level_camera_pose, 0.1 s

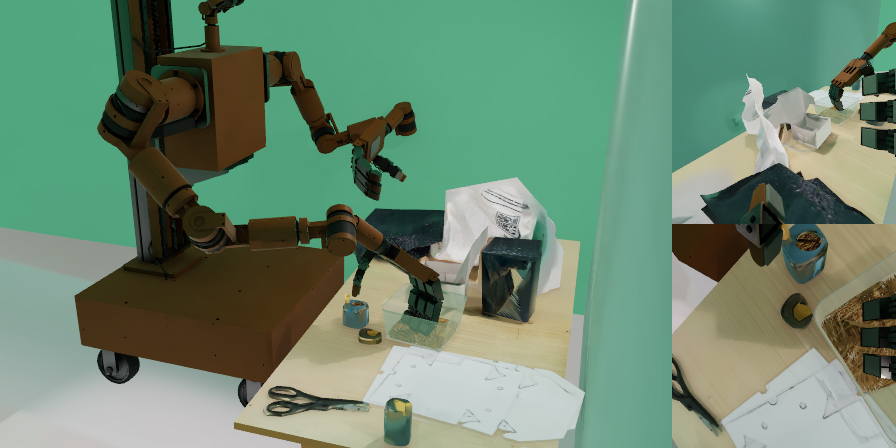R 96 811 1643, -68 70 -21, -70 -53 49, 114, tips -128 -31 147, -224 -161 111, -201 -193 108, -173 -218 95. L 200 647 2239, 89 36 -30, -18 -32 -93, 121, tips -131 38 143, -217 178 106, -192 209 104, -162 233 93. Camera 915, 0 34 94, 100 0 0
R524703661432570479430447549114t500500500i500500500m500500500r500500500 L550662810589536470482468407121t500500500i500500500m500500500r500500500

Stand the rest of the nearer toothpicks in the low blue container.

R524703661432570480431447549114r499500499 Li501499501m501499501r501499501
